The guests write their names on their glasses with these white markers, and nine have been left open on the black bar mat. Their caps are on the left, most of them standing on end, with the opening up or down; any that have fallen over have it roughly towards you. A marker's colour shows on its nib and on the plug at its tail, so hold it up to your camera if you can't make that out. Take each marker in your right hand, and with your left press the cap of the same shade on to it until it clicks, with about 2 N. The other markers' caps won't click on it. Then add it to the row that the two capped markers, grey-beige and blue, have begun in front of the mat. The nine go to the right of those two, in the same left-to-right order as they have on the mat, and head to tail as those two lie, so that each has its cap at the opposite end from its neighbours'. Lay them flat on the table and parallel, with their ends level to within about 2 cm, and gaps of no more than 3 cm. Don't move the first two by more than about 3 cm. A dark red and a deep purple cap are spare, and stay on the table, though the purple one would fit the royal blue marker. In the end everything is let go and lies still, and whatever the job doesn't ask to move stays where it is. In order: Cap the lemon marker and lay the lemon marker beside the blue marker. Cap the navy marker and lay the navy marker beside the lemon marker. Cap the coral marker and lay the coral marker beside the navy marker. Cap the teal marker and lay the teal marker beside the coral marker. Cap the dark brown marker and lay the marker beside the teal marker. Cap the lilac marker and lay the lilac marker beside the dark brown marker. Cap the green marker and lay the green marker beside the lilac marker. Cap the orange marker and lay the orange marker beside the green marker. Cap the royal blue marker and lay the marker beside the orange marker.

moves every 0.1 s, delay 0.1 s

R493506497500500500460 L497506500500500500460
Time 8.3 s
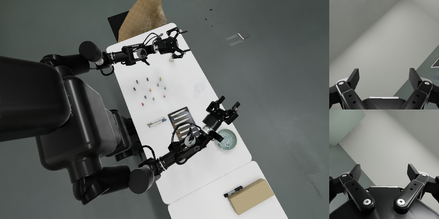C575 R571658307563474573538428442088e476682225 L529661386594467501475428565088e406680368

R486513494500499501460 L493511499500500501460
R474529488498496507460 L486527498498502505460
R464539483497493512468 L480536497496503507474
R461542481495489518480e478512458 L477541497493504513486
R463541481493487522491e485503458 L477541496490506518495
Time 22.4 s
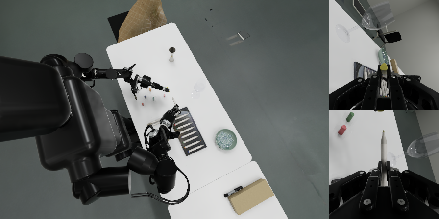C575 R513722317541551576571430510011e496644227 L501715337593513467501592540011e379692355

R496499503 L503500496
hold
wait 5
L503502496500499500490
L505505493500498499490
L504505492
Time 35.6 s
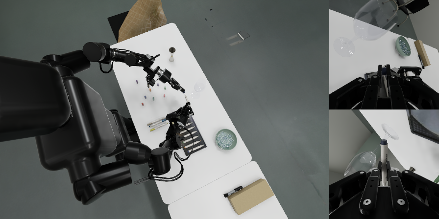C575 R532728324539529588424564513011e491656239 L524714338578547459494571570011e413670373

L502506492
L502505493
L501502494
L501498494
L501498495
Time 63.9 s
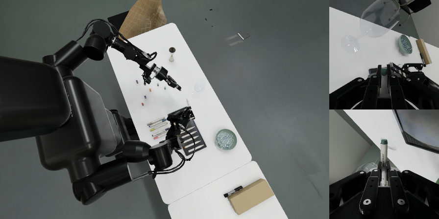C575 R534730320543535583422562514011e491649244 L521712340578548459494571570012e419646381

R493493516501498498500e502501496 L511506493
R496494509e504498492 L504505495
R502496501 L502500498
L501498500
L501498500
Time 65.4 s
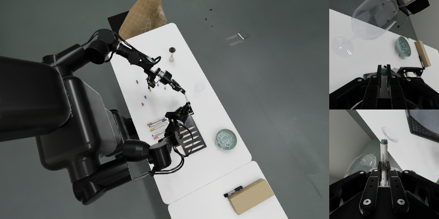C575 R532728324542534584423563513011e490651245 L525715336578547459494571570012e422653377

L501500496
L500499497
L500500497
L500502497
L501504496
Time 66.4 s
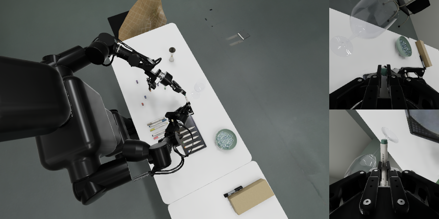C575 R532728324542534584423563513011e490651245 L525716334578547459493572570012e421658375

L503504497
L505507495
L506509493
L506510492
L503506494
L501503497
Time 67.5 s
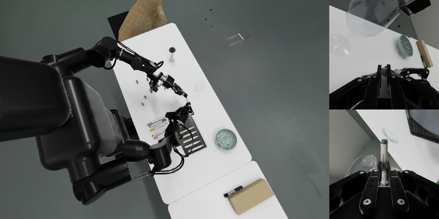C575 R532728324542534584424563513011e490651244 L528719332578547459493572569012e423659373

hold
L499500500500500500520
L499500500500500500520
L492496504500500500515
R503500499e503504488 L485493510
R497501491e506502481 L468499522503499502500
R494504479 L454504531506499503500
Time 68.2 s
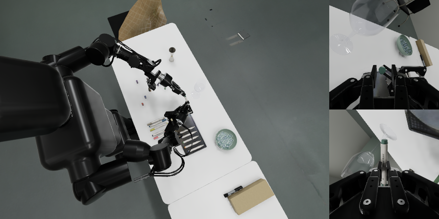C575 R531728323542533585424563513011e491650241 L521717336578548460493571570030e417656378

R480507469496505510500 L448512536513499507500
R472508462494507519500 L450515535517498510500e467484520
R474503464493511524500e511475460 L453513532519499512500e473484515
R477502468492515528500e508476460 L454513532519500513500
R479499471492518529500 L456513532519501513500
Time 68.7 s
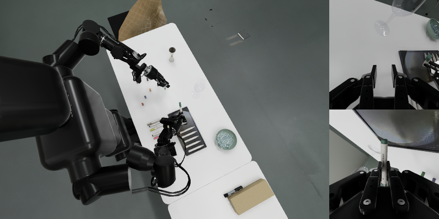C575 R518733305539558572409534523011e495642230 L496725354568571480480543588030e403648388

R479499472491518527500 L455514532519500513500
R478498474491520525500 L455514532519501514500
R479499474490521523500 L454514532518502515500
R478499475489522521500 L455513533514501512500
R479499475489524520500 L454514533511501510500
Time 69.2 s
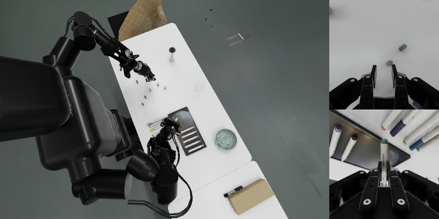C575 R508736289530584544416501554011e496633222 L475731370549587503475510596030e397641391

R478501476489524518500 L463512526507501506500
R479502475487525516500 L474509516502500503500
R477507473488523513500e499494514 L487505507
R476511473489520510500e499495515 L495502502
R483516479493510505500
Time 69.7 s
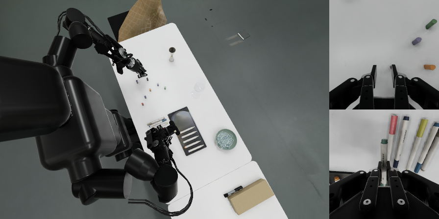C575 R494741270513599507456499590011e496631224 L461736379542590510476500597030e390638392

R488520488498503502500
R492520494
R496515502e499502515
R500509506502498500514e498495519 Le504495500
R503504506502497499514 Le505494500
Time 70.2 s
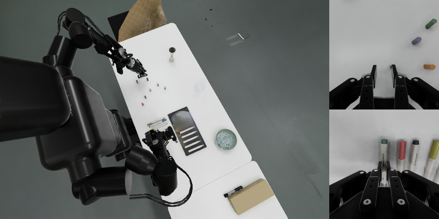C575 R490750265511599504459501591014e496634229 L461736379542590510475500597030e390638392

R502501507502498499510
R500500506e499499504
R499499506
R500498506
R500499506
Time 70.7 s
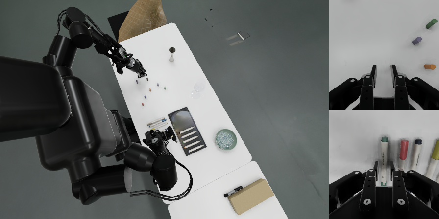C575 R491750265512599504459501591024e495633232 L461736379542590510476500597030e391637392

R499499506
R499499504
R499499502
hold
hold
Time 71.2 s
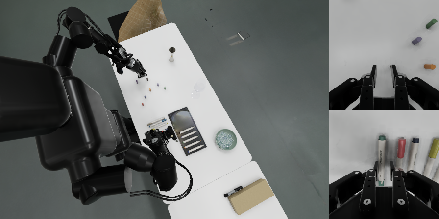C575 R491750267512599506458500591024e495632231 L461736379542590510476500597030e391637392

R501491501
R501483501
R513480504502512499500
R522482507504524499500e498482500
R524488508507533499500e498488499
R522492508508537498500
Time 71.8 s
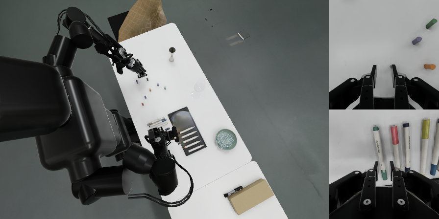C575 R496742269513599507487494599024e495628229 L461736379542590510476500597030e391637392

R516496504508539500500
R513498503508540501500
R512498503509540501500e502509488
R512498503510539501500e501509488
R513498502510538502500
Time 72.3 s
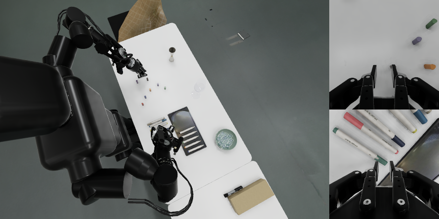C575 R504740272520597512557479579024e496631223 L461736379542590510476500597030e391637392

R513499502510539503500
R512500502510540503500
R511501502511539503500
R515499503511539502500
R515498503511538503500
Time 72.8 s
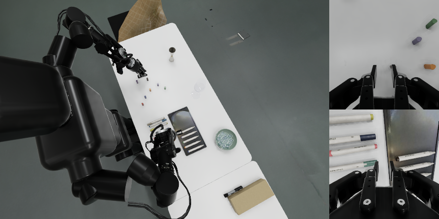C575 R511739275524596516595473515024e496637217 L461736379542590510476500597030e391637392

R513500502512537504500
R512500502513538504500
R511501501513538505500e499509494
R511501502514538506500e499503499
R518498504513535504500
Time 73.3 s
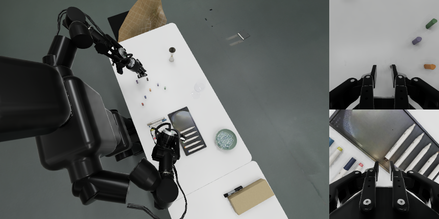C575 R516739276528594520585485450024e495643213 L461736379542590510476500597030e391637392

R519498506513533504500
R517500505508522504500
R514500504504512503500e502494509
R508499504502505501500e502491508
R505497503
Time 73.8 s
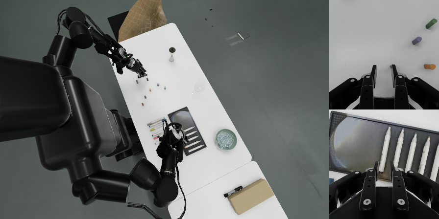C575 R524738278531593522557500418024e495644213 L461736379542590510476500597030e391637392

R500499502
hold
hold
R506503505499500502500 L504505493
R512506509497500505500 L507509485
R513514509495500507500 L504521488
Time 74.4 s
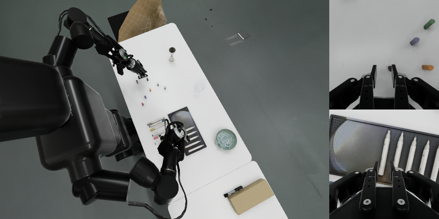C575 R527739280528594519557500418024e495644218 L463737376543590510476501597030e393639392

R511520509494500509500 L502530495
R505520505496500506500e498506527 L498527499
R501516502e499504515 L498518500
R500510501 L499511502
R500507500 L499508502
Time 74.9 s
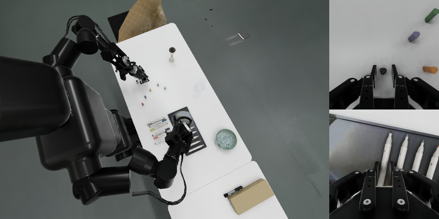C575 R530747282521597515557500418024e495647228 L463748374542590510476501597030e398645390

R499505499500500500483 L499504502501500500477
R499502499500500500483 L499502501501500500477e504497499
R499501500500500500490 L499501501500500500486e504497500
hold
hold
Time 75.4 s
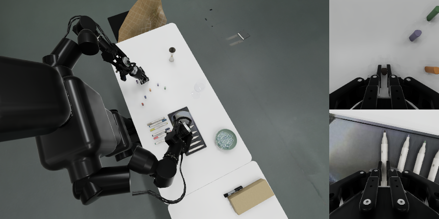C575 R530748282521597515557500418011e495648228 L463749374543590510476501597012e399645390

L499501502
R500501499500500500504 L499501502
L499501502
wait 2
R500493500 L499490501
R500485500 L499480501
R497471501502492497500 L509464485496499496490
R493462503505485494500 L517453470493498492490
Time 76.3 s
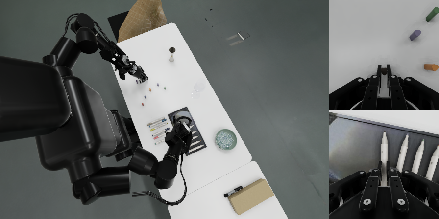C575 R528743282521596516561500421011e495644224 L463742373543590509475503597012e397642391

R490468503507477491500 L522459459485497487490
R487477502508471488500e499476470 L523469455479496483490
R483484500508470486500e497481471 L519478456476495484490
R483484501508470483500 L518481455474496485490
R481487501507472482500 L518482456474496486490
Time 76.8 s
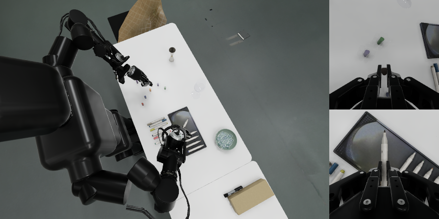C575 R521731284529586543592488462011e495635211 L474726350566573482474544586012e392642391

R480490500507473481500 L518483456473497487490
R480491501506474480500 L518483455472499488490
R479493500505475479500 L518484456472499489490
R479492502506477477500 L520484454473500490490
R479493502505479477500e496513488 L521484452474502491490
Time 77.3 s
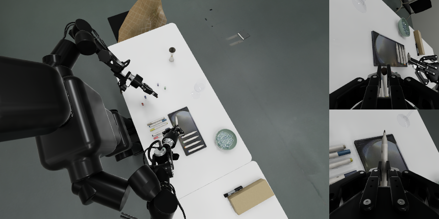C575 R511726286533566567587452504011e493635203 L484717327579541454487585552012e393654388

R478493505503485483500e497514490 L520488456483502494490
R481493505502492489500 L519494461491501497490e511533482
R485493509502496495500 L515497471495500498490e507527484
R490495511 L511502481
R496496508e498507496 L506502491
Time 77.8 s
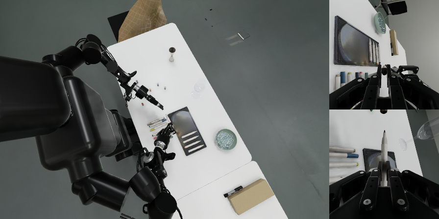C575 R502723290533557575576436515011e493639201 L492715309580527446492593536012e398667382

R499497504e497506493 L503499497
R502500498 L502498500
L502498500
L501498500
L501498500
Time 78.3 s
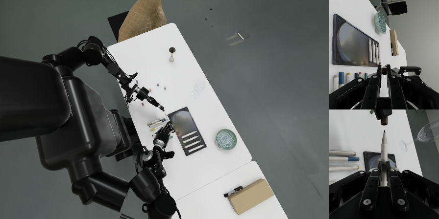C575 R502722290533557575576436515011e492640200 L492715309580527447492593536012e399668381

L501498499
L501498499
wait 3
L502501498
L504503496
L504504496
L503503496
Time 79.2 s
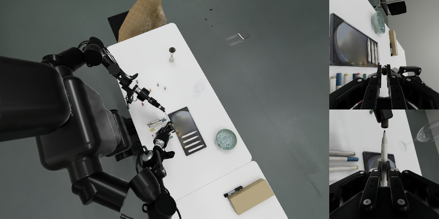C575 R502722291533557575576436515011e492640200 L493715307580526446493593535012e400669380

L502501496
L501499497e497505497
Le495505498
hold
L501501497
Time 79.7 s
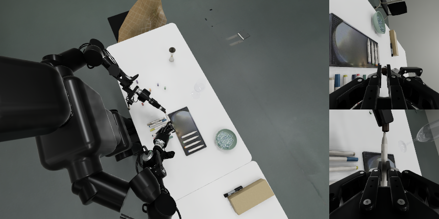C575 R502722291533557575575436515011e492640200 L494715306580527447493593536012e400671379

L502503496
L501503498
hold
hold
hold
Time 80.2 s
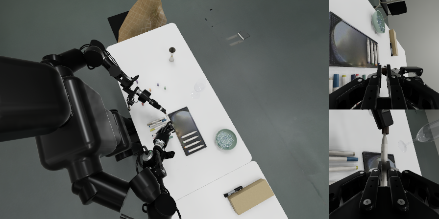C575 R502722291533557575575436515011e492640200 L495715305580527447493593536012e401672378

L502503496
L505504493
L506505490
L506505490
L504503493
R498500501 L502501497
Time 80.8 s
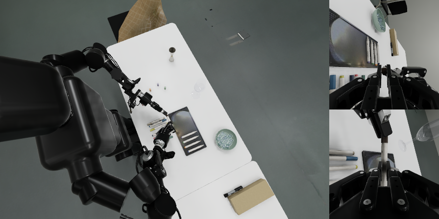C575 R503722290534557575575436515011e492640200 L497717301580527447493593536012e403674375

R498500501 L500500500
R498500501 L499499501
R498500501
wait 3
L500499500500500500520
L500499500500500500520
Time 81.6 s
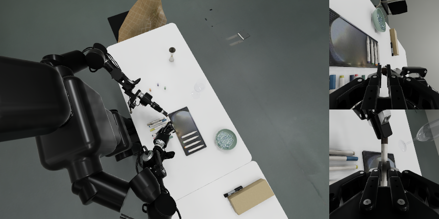C575 R502722290533557575575436515011e492640199 L497717301580527447493593536015e403673376

R500505492498499499500 L493498507500500500515
R503510482497499498500e493505484 L486497513
R503514476486491495500e495491486 L482504532507499502500
R504517472475484493500 L480510548512498504500
R508508479473478491500 L485514553521498507500
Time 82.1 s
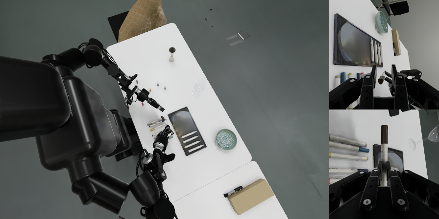C575 R499727284526567570571438533011e491638198 L492717311580531449491591541030e399669380

R508504484473474491500 L489515547527499510500
R509504486474471492500 L493511543529500511500e500475512
R508505487476469494500 L493512543529501512500e504479508
R508506487477468497500 L495510544528502512500
R507507487478467500500 L495511544528504513500
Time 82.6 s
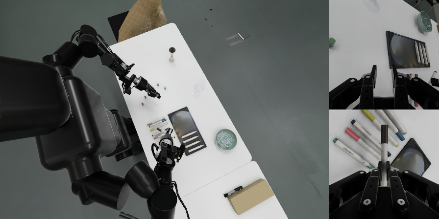C575 R498734273501594535526466590011e494624213 L485727338568569477474552581030e398655387

R507508487480466502500e503499540 L494511544528505515500
R506510487481466504500e502507544 L495512545527505516500
R505514488484467508500 L496512546522505515500
R504517488485468510500 L495513549519505513500e521479496
R503522488490480506500 L496511540512502508500e513481498
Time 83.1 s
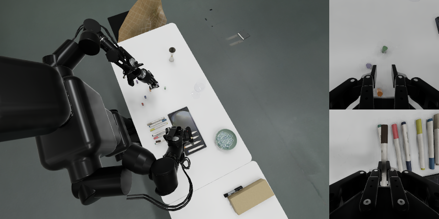C575 R499739265478598495466497594011e494627232 L481734361545589507475505597030e407647387

R501524492496490503500e497522522 L498507528505501503500
R500520495498497502500e497515515 L498504514
R503515499 L498502508
R502510502500501500514 L498501501e506491498
R501507501501501500514 L498501502e508488498
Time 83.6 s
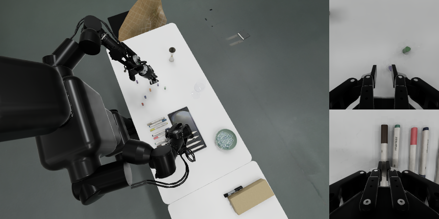C575 R499748262476596489458500591012e494635240 L481736368543590510476501597030e409643387

R502504501501501499510
R502501500
R502500501
R503500501
R504499501
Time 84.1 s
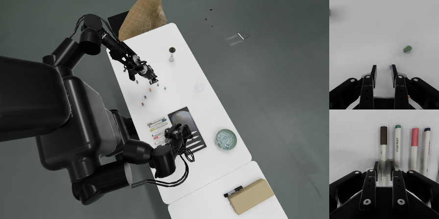C575 R498750262476596489458500591024e493637240 L480736369543590510476500597030e410640387

R504499501
R503500501
R502500501
hold
R502493501
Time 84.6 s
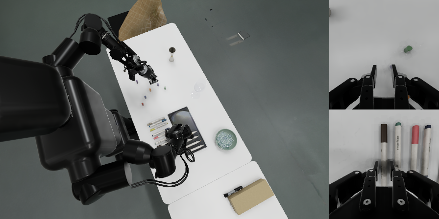C575 R499750262477597489458500591024e494636240 L480736369543590510476500597030e411640387

R504486502
R521480503503500497500
R535478504507501493500
R544482505513503488500
R545487505517504485500
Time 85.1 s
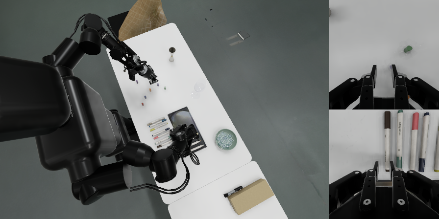C575 R511741265487599500459494591024e494631235 L480736369543590510476500597030e411640387

R542491503516504486500
R539493502515504487500
R528495501509502493500
R518498498503501498500
R510499501
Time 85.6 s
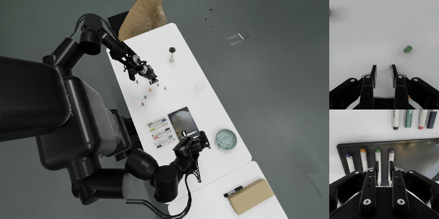C575 R529738266505598521461483591024e496628224 L480736369543590510476500597030e411640387

R502501501
R498501501
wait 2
R501502506498500500500 L503502494
R503503512497500499500 L505504489
R505509520492499496500 L505515489
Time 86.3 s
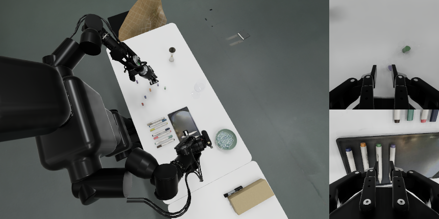C575 R531738268506598519462485591024e495631228 L481736366543590510476501597030e413641385

R506514522487499495500 L504525491e517510489
R502518519490499496500 L501525495e516508490
R500519512495499498500 L500519500
R499517503 L500513502
R499513500 L498511501
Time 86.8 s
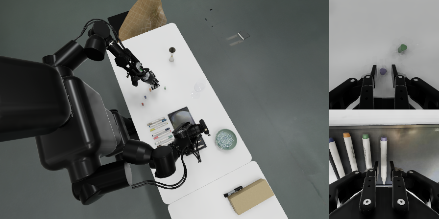C575 R533746276512599506461499592024e494638240 L483746364543590510476501597030e418645382

R499509499 L499508501
R500506499 L499506501e508497496
R500503499500500500483 L500503501500500500477e507495496
R500502499500500500483 L501500502501500500477
R500501499500500500490 L501500501501500500486
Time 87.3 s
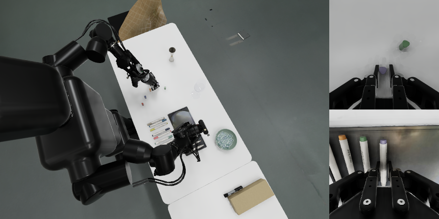C575 R533748275511599506461499592014e493641241 L482749363543590510476501597016e420645381

hold
hold
hold
R500501499499500500504
hold
hold
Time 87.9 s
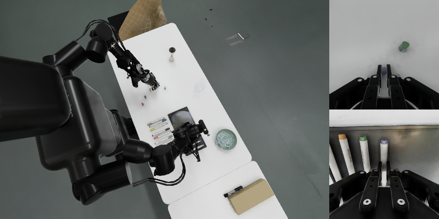C575 R533748275512599505461500592011e493641241 L483749364543590510476501597012e420645381

hold
hold
R499490500 L500493501
R499480500 L500487500
R503468515506491496500 L506471497498500498490
R505463529511483492500 L513460493496500496490
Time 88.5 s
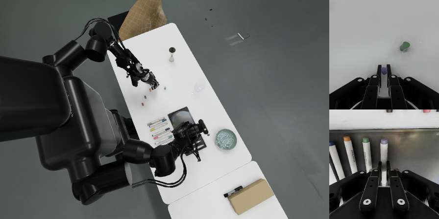C575 R532743276513599507456499590011e494636239 L482744363542590510476501597012e419642382

R504471534515476487500 L524458488491499491490
R503482534517471483500 L529462484485499487490
R499490530515470481500 L530468483482499485490
R499493530514471479500e503505486 L531472484481498485490
R499495531513473477500e503513491 L531475484481499486490
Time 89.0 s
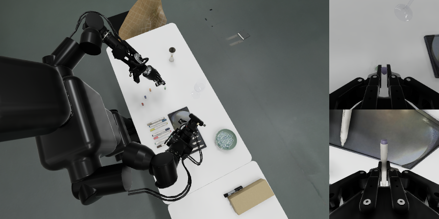C575 R534734294530585544416501554011e494630234 L496726355561579488478530593012e414638385

R498498529513475476500 L532476485481499487490
R498499528512476473500 L533477484480499487490
R497499529511478471500 L533478482479500487490e498526497
R496499531510481470500 L533480481482501490490e503528493
R496499533509482469500 L533483481484501492490
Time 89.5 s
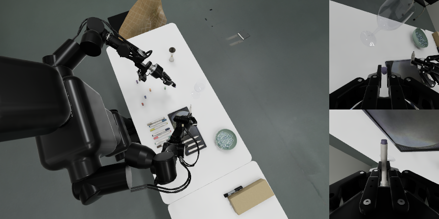C575 R535731309541552575411541520011e494641236 L513715346575555464489564576012e413645384

R495498534507487476500e491536511 L529488480489501494490
R494497534505492483500e492530506 L523496483495500497490
R497492524503498491500 L515502486
R494491517 L509504489e504515492
R497491511 L504502495e499512496
